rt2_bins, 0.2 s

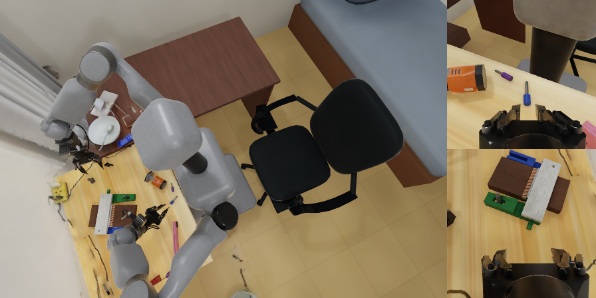R 469 -267 132, 10 38 -92, 99 -7 8, 73. L 233 29 25, -56 -28 -78, -45 89 0, 23. Camera -7 210 1188, -13 -28 -95, -90 43 0

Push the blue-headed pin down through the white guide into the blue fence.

0 128 128 128 128 128 128 42 120 124 116 128 127 129 182
